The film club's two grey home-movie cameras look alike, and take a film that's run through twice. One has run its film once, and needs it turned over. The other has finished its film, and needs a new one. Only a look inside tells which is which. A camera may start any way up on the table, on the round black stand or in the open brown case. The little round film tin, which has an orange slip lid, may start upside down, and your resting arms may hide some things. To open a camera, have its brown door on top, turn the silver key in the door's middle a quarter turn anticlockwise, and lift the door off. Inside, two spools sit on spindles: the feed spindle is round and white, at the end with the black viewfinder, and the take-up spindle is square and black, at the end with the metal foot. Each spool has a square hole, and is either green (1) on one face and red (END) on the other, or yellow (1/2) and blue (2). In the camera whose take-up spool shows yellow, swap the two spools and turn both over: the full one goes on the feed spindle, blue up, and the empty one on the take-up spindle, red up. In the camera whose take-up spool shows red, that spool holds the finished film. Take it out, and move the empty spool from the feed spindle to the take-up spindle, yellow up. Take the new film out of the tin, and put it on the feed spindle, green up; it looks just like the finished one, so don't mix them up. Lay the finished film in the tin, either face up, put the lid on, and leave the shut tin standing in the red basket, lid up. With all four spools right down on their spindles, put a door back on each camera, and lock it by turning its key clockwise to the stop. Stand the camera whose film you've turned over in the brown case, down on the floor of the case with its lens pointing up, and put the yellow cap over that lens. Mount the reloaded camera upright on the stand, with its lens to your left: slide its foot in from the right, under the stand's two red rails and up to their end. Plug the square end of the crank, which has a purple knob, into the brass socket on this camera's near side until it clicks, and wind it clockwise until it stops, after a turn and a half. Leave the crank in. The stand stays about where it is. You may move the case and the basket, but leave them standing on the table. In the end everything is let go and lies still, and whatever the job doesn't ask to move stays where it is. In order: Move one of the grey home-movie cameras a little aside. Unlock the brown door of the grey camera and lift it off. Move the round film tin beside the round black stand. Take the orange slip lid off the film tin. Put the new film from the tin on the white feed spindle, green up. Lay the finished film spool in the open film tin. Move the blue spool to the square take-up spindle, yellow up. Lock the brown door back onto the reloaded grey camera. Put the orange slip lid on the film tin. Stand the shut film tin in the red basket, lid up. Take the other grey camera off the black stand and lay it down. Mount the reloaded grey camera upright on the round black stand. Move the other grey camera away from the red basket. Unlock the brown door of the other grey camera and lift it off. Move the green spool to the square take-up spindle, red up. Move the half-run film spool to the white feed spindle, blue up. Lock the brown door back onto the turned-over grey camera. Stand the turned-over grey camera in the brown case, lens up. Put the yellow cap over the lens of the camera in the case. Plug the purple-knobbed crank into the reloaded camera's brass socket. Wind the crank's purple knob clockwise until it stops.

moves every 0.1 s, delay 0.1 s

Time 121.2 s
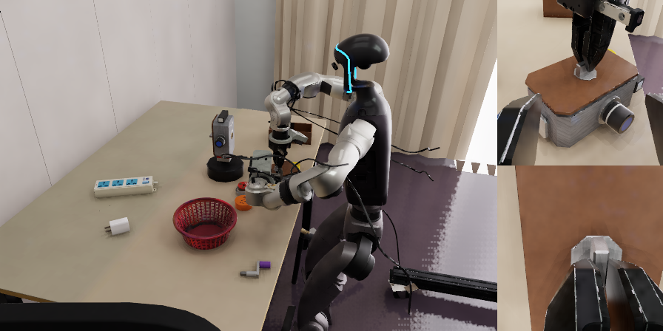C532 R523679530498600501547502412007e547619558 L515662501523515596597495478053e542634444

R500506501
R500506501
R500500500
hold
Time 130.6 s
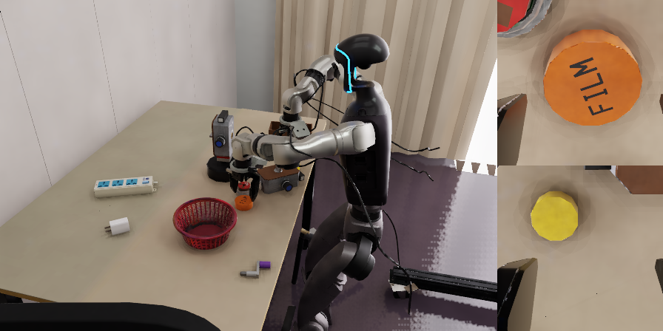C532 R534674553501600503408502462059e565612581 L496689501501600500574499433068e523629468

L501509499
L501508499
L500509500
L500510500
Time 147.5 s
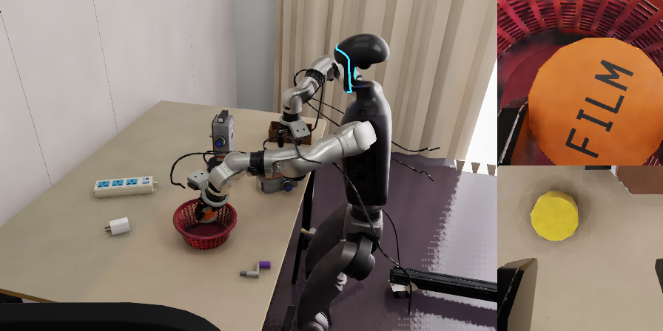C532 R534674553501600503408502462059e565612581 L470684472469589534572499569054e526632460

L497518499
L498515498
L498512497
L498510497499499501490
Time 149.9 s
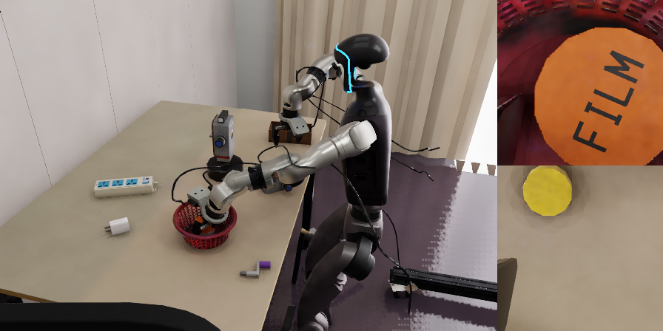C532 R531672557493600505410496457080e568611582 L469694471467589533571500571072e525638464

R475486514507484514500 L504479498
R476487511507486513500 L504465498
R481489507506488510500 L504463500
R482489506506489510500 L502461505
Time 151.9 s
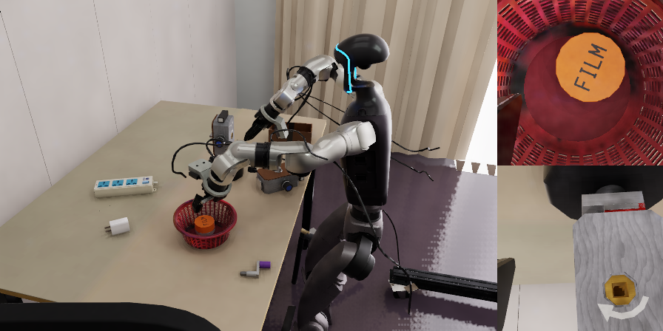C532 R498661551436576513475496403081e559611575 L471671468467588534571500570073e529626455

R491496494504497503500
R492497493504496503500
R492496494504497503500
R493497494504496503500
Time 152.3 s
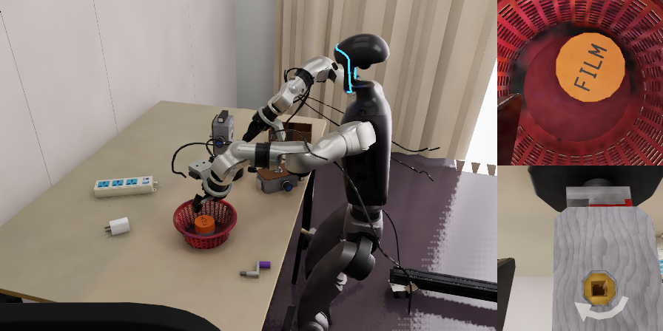C532 R496661549434574513479499402081e557611573 L471671468467588534571500570073e529626455

R494496496503497503500
R496496498502499502500
R497496499
R498496499
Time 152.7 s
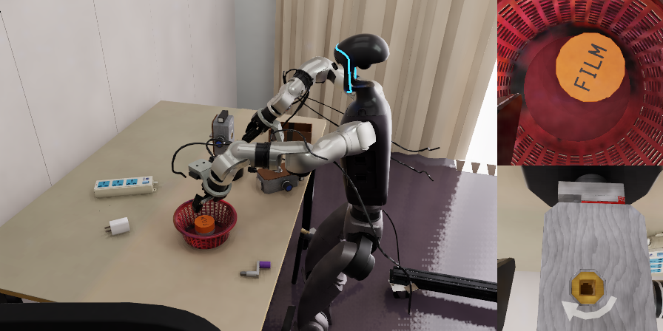C532 R495661547433573513481501402081e556611572 L471671468467588534571500570073e529626455

R498496500
R498496500
R498497500
R499498500
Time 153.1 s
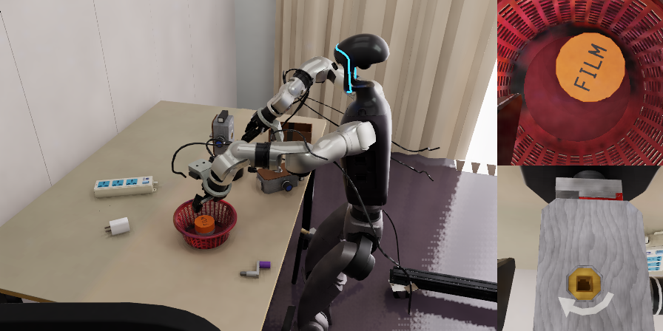C532 R495660547433573513481501402081e556611572 L471671468467588534571500570073e529626455

hold
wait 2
R494505501
R488511502499499501500
R483513503
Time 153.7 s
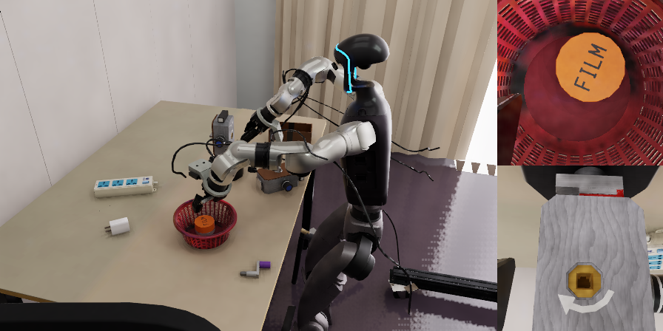C532 R493661547432572513481501402081e555612571 L472671468467588534571500570073e529626455

R482513505
R485510505
R489510505
R489511505
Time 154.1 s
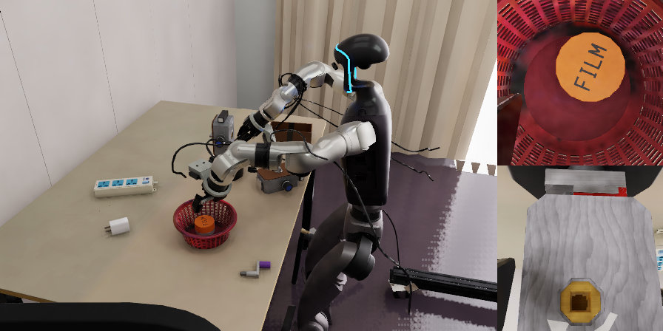C532 R488665548431572513482500402081e553615568 L472671468467588534571500570073e529626455

R489513504
R491511505
R492509505
R493508504
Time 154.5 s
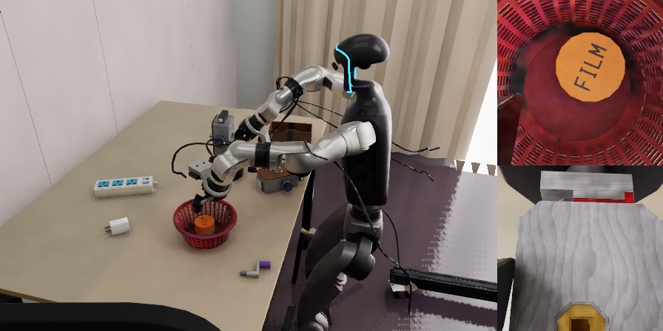C532 R484668548431572512482500402081e551617566 L472671468467588534571500570073e529626455

R493508504
R493507505
R493507504
R493507504
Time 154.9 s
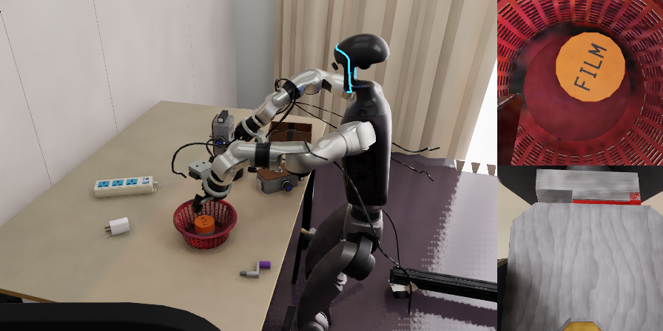C532 R482669549431572512482500402081e550619564 L472671468467588534571500570073e529626455

R495506504
R498505503
R500504503
R501503503
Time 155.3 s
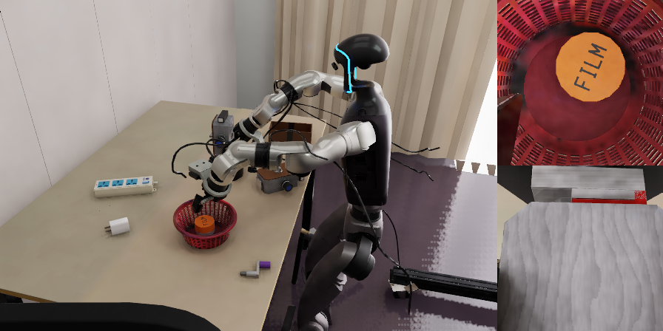C532 R480670549431572512482500402081e549620563 L472671468467588534571500570073e529626455

R501503503
R501503503
R501502502
R500501502
hold
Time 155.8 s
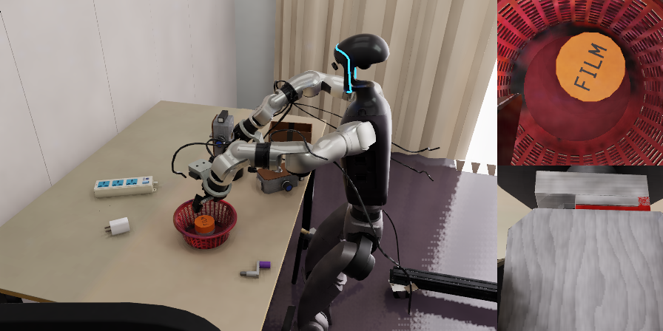C532 R480671549432572513482500402081e549620563 L472671468467588534571500570073e529626455

hold
hold
hold
R499498499499500500460
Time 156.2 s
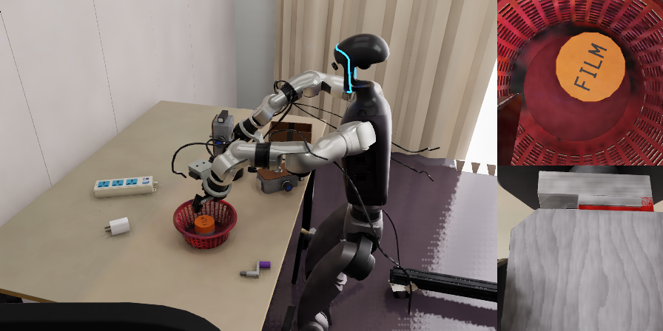C532 R480671549432572513482500402081e549620563 L472671468467588534571500570073e529626455

R499495498499500500460
R499496498499500500460
R499496498500500500460
R498495497501501500460
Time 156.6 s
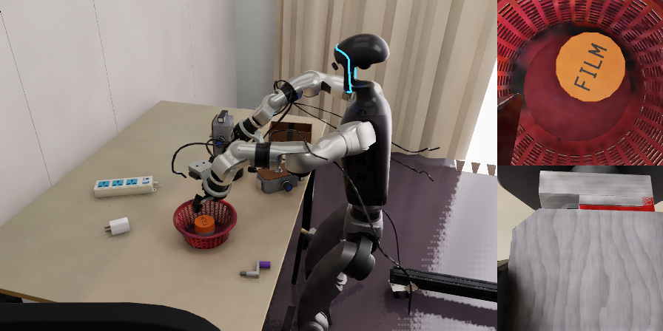C532 R480671550432572512482500402074e549620563 L472671468467588534571500570073e529626455

R498494496
R499495499
R499495502
R500495503
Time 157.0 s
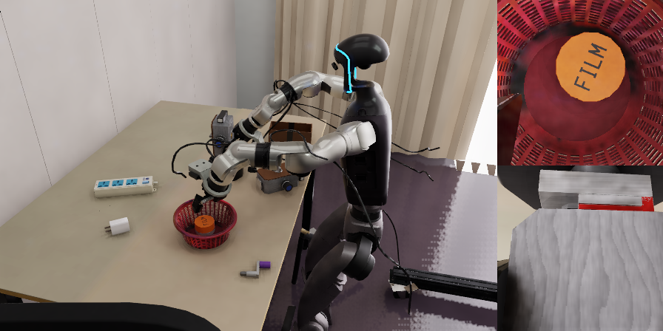C532 R480671550433573513482501402074e549620562 L472671468467588534571500570073e529626455

R500497505
R501499505
R501499504
R500499503
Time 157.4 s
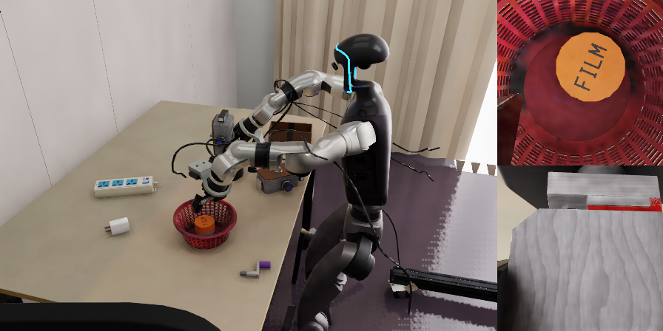C532 R481671551432572513482500402074e549620563 L472671468467588534571500570073e529626455

hold
hold
R500499502
R500499502
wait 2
R499497503
R498495505
R498495504
R499496505
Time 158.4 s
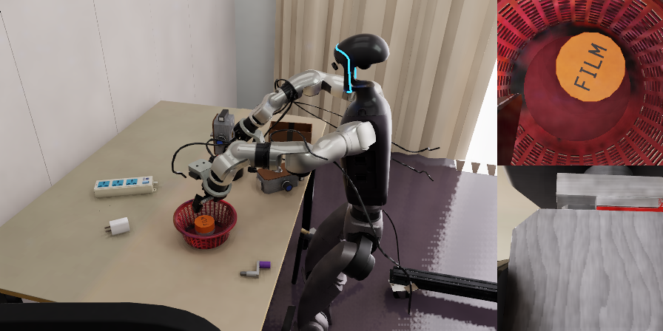C532 R481671552433573513482501402074e550619564 L472671468467588534571500570073e529626455

R500497506
R500497507
R500497506
R499498505
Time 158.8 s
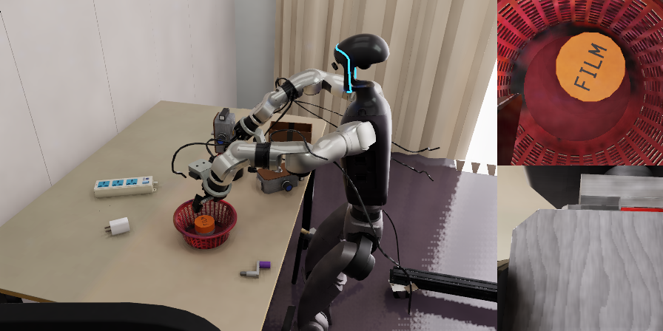C532 R482671555433573514481501402074e550619565 L472671468467588534571500570073e529626455

R500498506
R499498507
R500498508
R500499507
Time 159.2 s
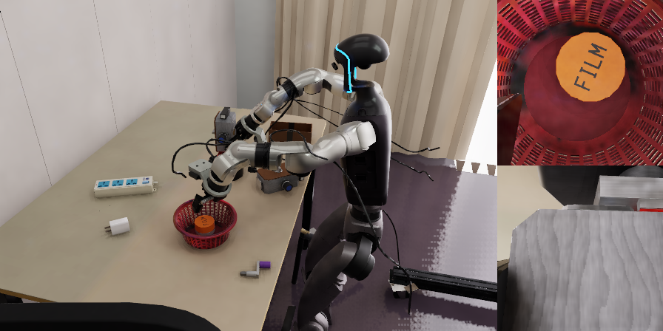C532 R482671557433573513481501402074e551619567 L472671468467588534571500570073e529626455

R500498507
R499498504
R499498502
R498498500
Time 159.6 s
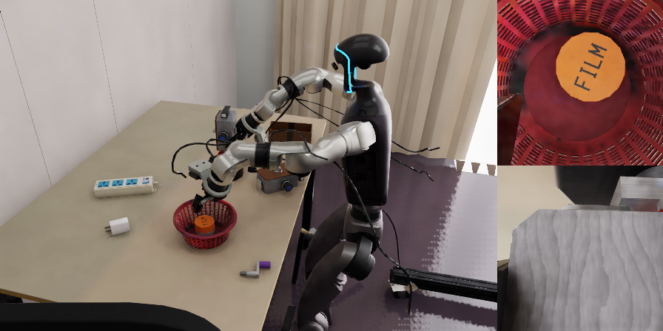C532 R482671559433573513481501402074e552619568 L472671468467588534571500570073e529626455

R498498500
R498498500
R498498500
R498498500
R498499500
R499499499
R499499499
R499499499
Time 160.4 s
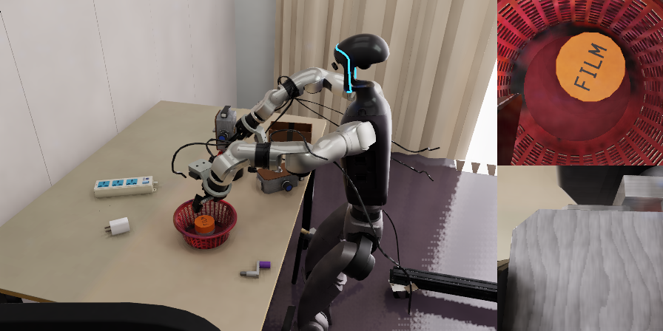C532 R482671559433573513481501402074e552618568 L472671468467588534571500570073e529626456

R499499499
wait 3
R500493500500500502490 L500497516502505501509
R500487502500499502490 L500494531504511503509
R500484502500498503490 L499493536505513504505
R497486501499494507490 L499490541507515505500
R497490500498490510490 L500489543507516505500
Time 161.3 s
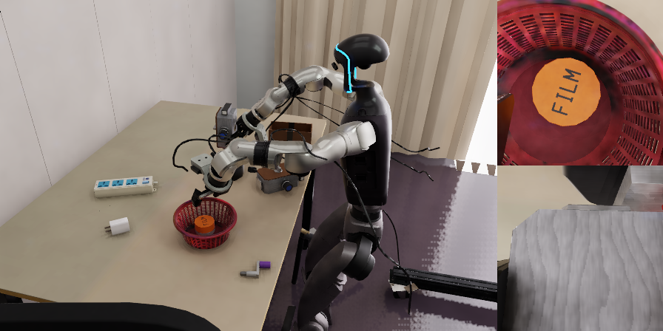C532 R483668560431571512483500401074e553618570 L472670477470586541579499561081e529626456

R496493499498489511490 L501488541507515505500
R499495498499489511490 L504488541507516505500
R501496496499487512490 L506486543507516505500
R502495497499488511490 L506486541507516505500
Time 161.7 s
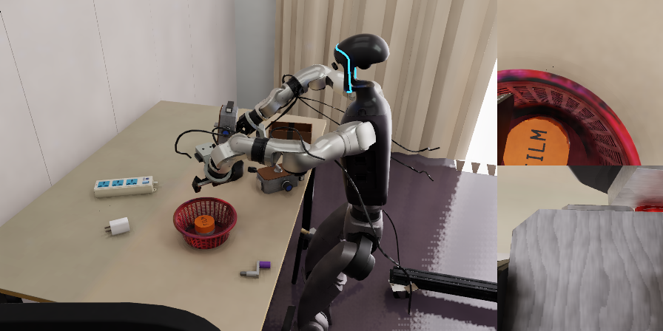C532 R482668560423563503494497400074e556618574 L473668489473582551588499548081e528626458

R503494496499487511490 L508485541507516505500
R504494494499486511490 L510485541508516505500
R505495495499487511490 L511485539507515504500
R506495493500486511490 L513483539508516504500
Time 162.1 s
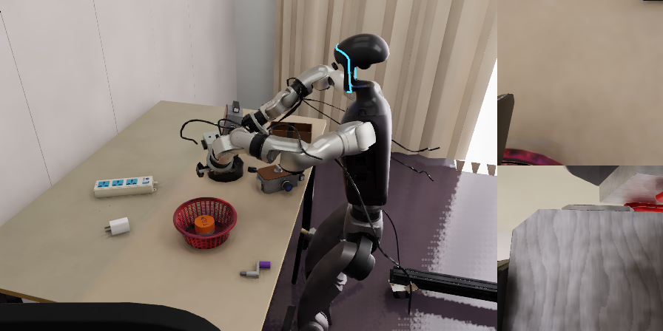C532 R484667560416553489511497401074e560620578 L476664503480576561595501530081e527626459

R507494493500485511490 L516482540508517505500
R506493494500486510490 L516483537508515505500
R508493493500485509490 L518482537508515505500
R509494493500484509490 L519480538508516505500
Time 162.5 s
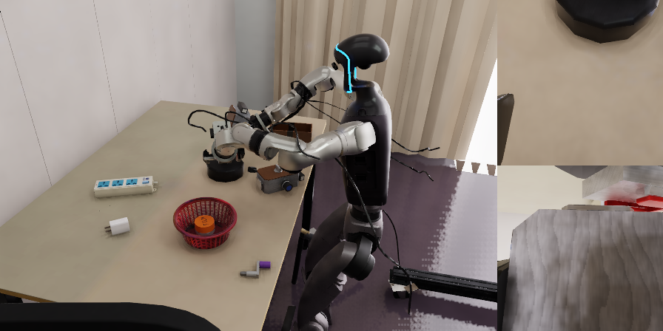C532 R487667558414544474528499404074e563622581 L481660514489571569599503513081e526627461

R509494495500486509490 L519481535508516505500
R510494494500486509490 L521481534508516504500e496505508
R511493494500485509490 L524480534509517504500e496506508
R510494495500486508490 L523481531508515505500
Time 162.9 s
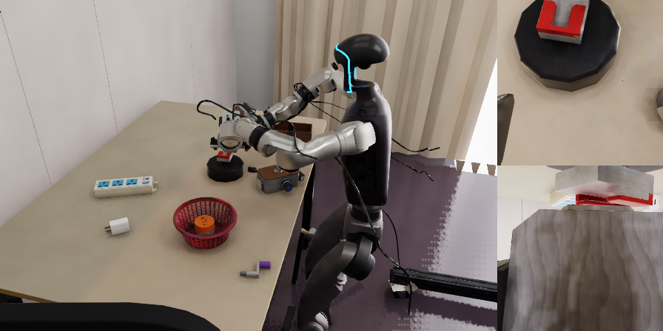C532 R490667556416537459545503411074e565624583 L489655526500564577600506495081e525627463

R512494495500486508490 L524481527507515505500
R513494494501485508490 L528481528508516504500
R513494495501486507490 L526483526507515504500
R514494494501485507490 L529480525508516504500
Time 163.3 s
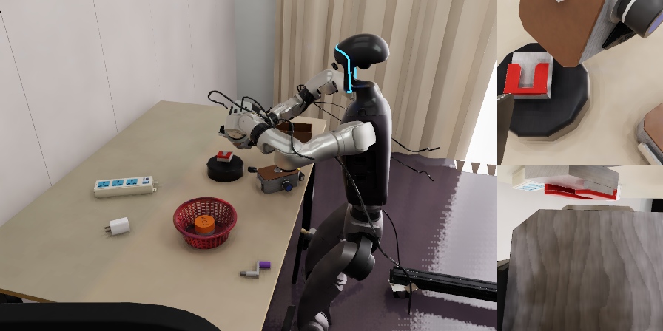C532 R495666554423532445560509421074e567627584 L497651533510559580597511480081e524629466

R516495494500485506490 L533479526509517504500
R514495496500487506490 L531480523508516503500
R514494495500487505490 L530480520508515503500
R514494496500488505490 L528481517507514503500
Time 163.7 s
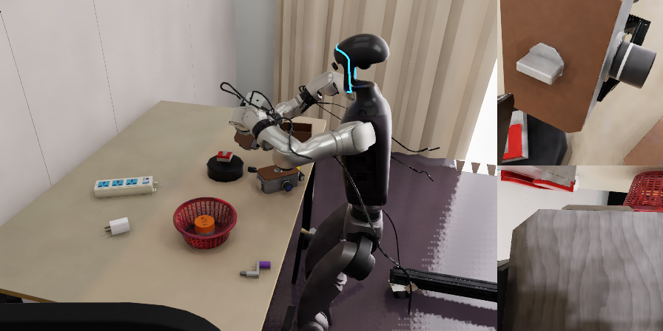C532 R500666552431529434571513431074e568628584 L505647540521554581593516466081e523629467

R513494496500489504490 L527483515507513503500
R511495496499492504490 L523485513506511502500
R506495498499495503490 L517488510505508502500
R507495497499495503490 L510490507503505501500
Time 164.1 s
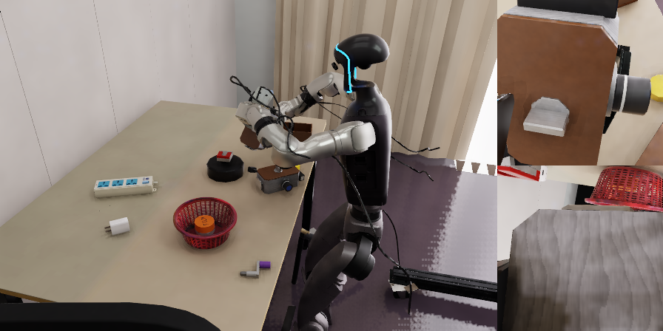C532 R505666550440528425580517442074e568629585 L513643544530550581587520455081e522629469

R508495498499494503490 L506492504503503501500
R509495496499494503490 L504493503
R508496497499495502490 L503494502
R507496497498495502490 L503495502
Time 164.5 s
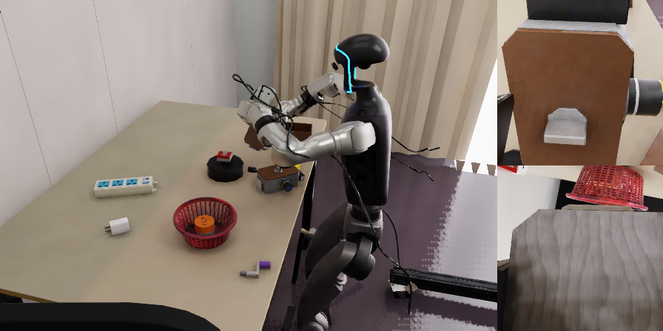C532 R508665550445528421584520449074e569629585 L514643545531550581586521454081e522629470

R508496497498495502490e497497499 L503495502
R507496498498495502490e497496498 L502496502
R504496498498498501490 L501497501
R500496500 L501498501
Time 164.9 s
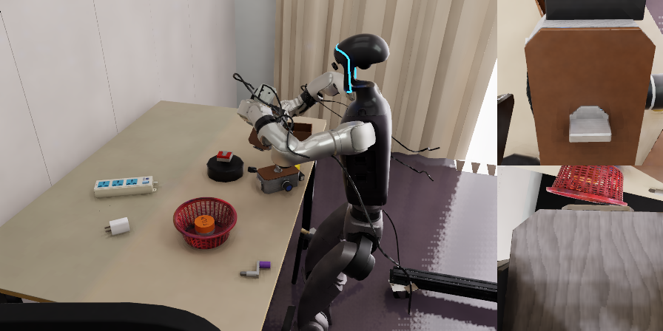C532 R511665549451528417587521456074e568628585 L514642545532549581586521453081e522629470

R498495500497502501490
R497495501497502501490
R496495501497502501490
R497496501498502500490
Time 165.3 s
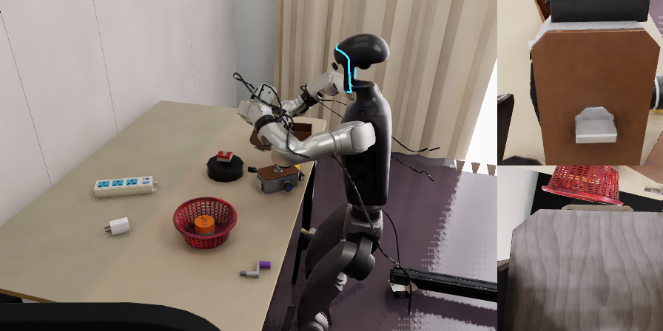C532 R511665549451527417587522456074e568628585 L515641545532548581586522453081e522629470

R498497500
R499498499
R498498501
R499498501
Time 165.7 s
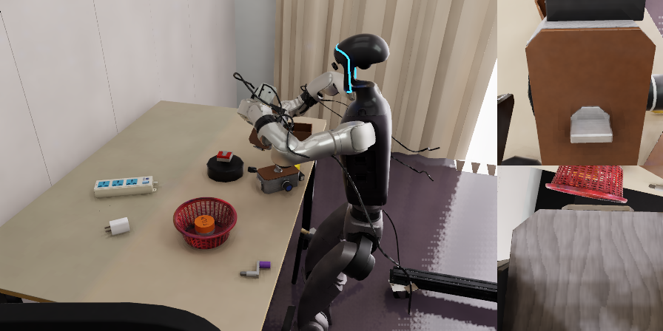C532 R511665549450526417586521454074e568628585 L515641545532548581586522453081e522629470

hold
hold
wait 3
L500504505499500499500
L499508510
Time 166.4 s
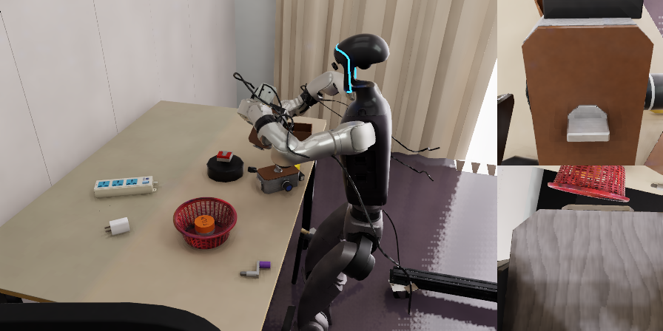C532 R511664549450526418586521454074e568628585 L515641546533548581585522453081e522629471

L500511512498499499500
L499511511497498499500
L501510510
L502510509
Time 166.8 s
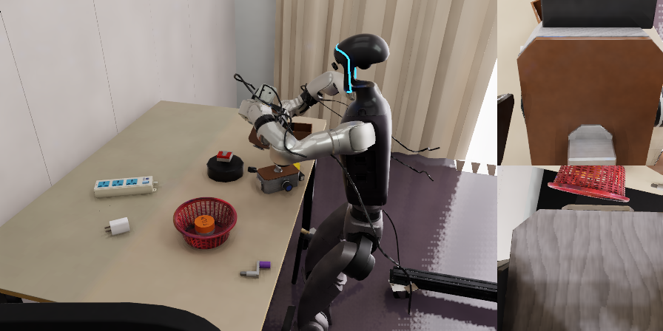C532 R511664549450526418586521454074e568628585 L516644550534549580586519452081e521630474

L502509509
L502508509
L503508508
L502506507
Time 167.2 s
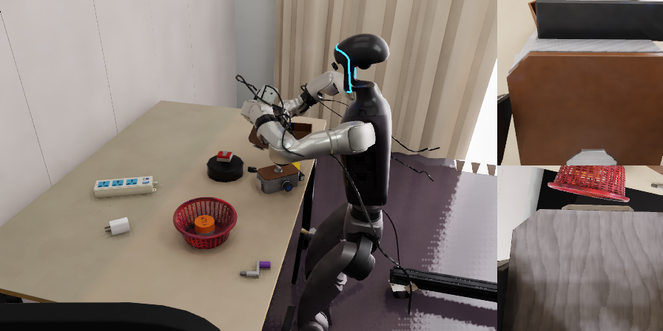C532 R511664549450526418586521454074e568628585 L518646553534549581586518453081e521631476

L501506506
L502506506
L502505507
L501504505
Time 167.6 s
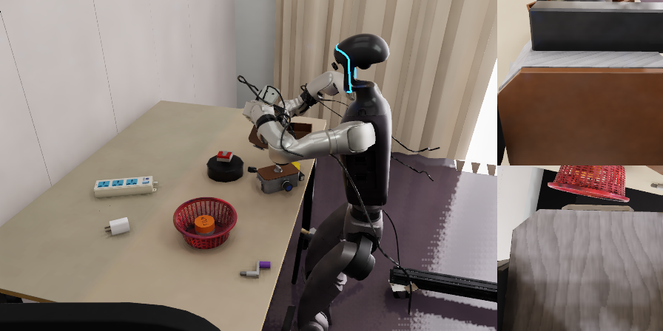C532 R511664549450526418586521454074e568628585 L519647556534549581586518453081e521632478

L499503502
L497503500
L498503500
L499502500
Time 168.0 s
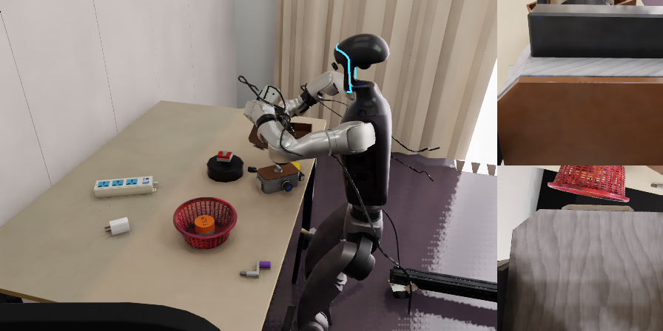C532 R511664549450526418586521454074e568628585 L519648557533549581586518453081e520632479

hold
hold
hold
L500500500500500501460
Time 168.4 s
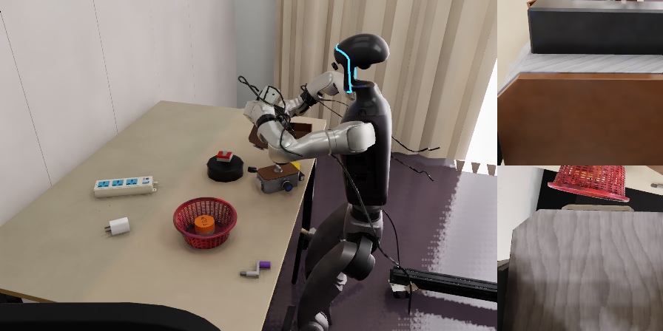C532 R511664549450526418586521454074e568628585 L519648557533550580586519453081e520632479

L500500500500501501460
L500500499500501500460
L500500499500501500460
L500500500500500500460
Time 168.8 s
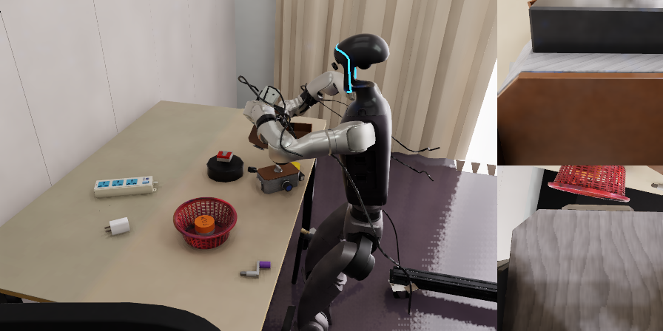C532 R510664549450526418586521454074e568628585 L518648557533550580586519453074e520632479

hold
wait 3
R500501499500500500514
R500501499500500500508
R500501500500500500507
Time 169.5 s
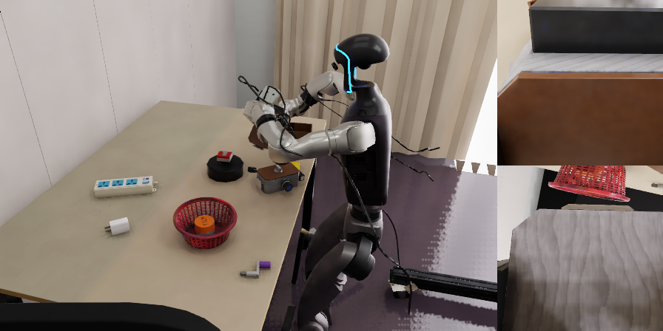C532 R510664549450525417586522454080e568628585 L519649556533551580586519452074e520632479

R500502500 L500498501
R500502500 L499498501
R501502500 L500498501
R501502500 L500498500
R501502500 L500498500
hold
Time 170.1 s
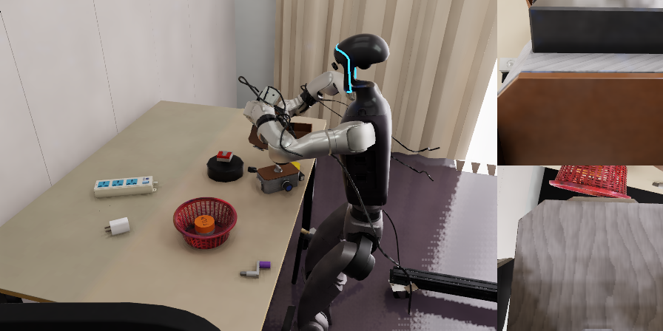C532 R510664549449525418586522454081e568628585 L519649556533551580586519453074e520632479

R506499509
R511496517
R516494525
R517493527
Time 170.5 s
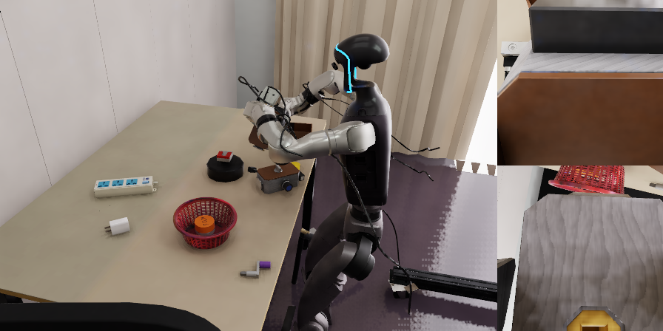C532 R513662553450526418586522454081e571627586 L519648556533550580586519453074e520631479

R518493529 L500489500498502505490
R517492530 L499479500495504511490
R511495520 L497480491491505516490
R505498509 L493491481489505518490
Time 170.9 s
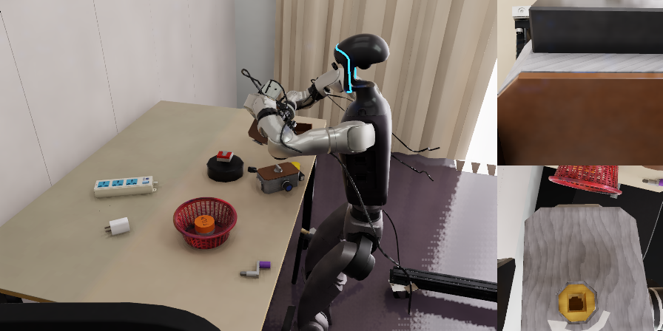C532 R519659562450526417586522455081e575626588 L519642556532555577581526448074e520627479

R502501503 L491508470487505518490
R502502503 L492516465487507517490
R501502503 L494516473491506513490
R501502503 L494516473491507512490
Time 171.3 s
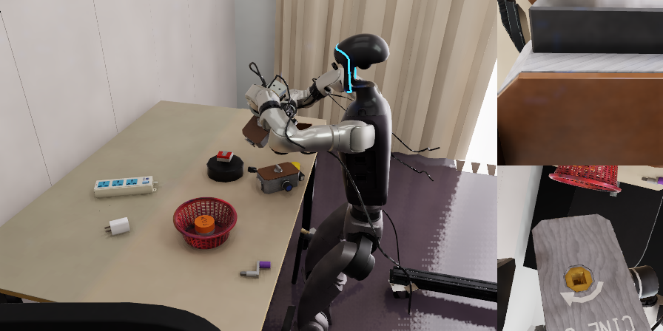C532 R519659562450526417586522455081e576626588 L517644547525569568573532440074e521622475

R501501502 L493519469489507513490
L492517472490505511490
L492518471489506511490
L492519469488508511490
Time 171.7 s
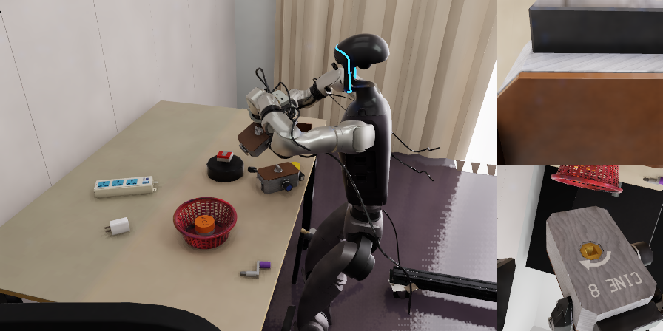C532 R519659563450525417586522454081e576626589 L516649536521579557561535429074e523621468

L491517471489506510490
L491518470489506510490
L491519467487507510490
L491517471488505509490
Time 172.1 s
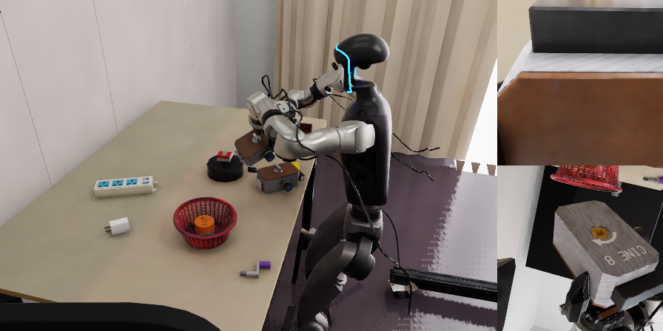C532 R519659563450525417586521454081e576626589 L514654527517587547551533421074e525621464

L492517470488507508490
L492519467487508508490
L491517469488506507490
L492518469487506507490
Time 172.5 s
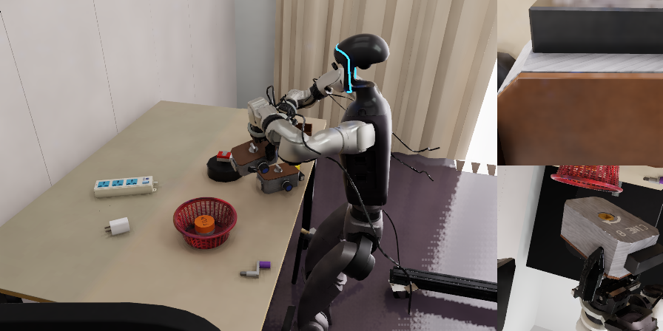C532 R519659563450525417586521454081e576626589 L511659515511594532539526411074e527621460

L491519466485507507490
L492518469486505506490
L493525477487506505490
L494534481487506504490
